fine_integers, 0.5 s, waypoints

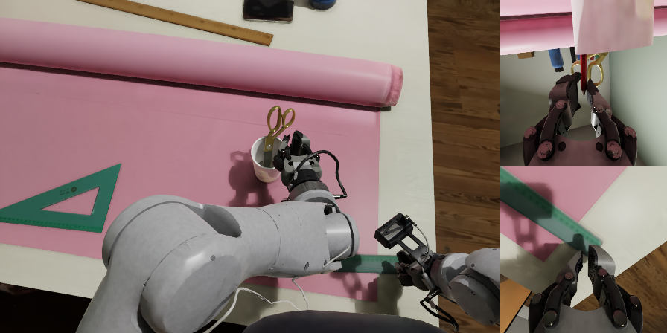R 328 -260 42, 24 20 -95, 65 -76 0, 7. L 543 4 161, 90 23 -38, -20 97 12, 7. Camera 181 52 855, 39 4 -92, 9 -100 0
32806,-25962,4228,-28187,-10325,-4567,693,54301,418,16094,-1205,19644,2535,696

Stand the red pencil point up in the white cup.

32806,-25962,4228,-28197,-10320,-4580,608,54297,481,16055,-1283,19637,2571,2230
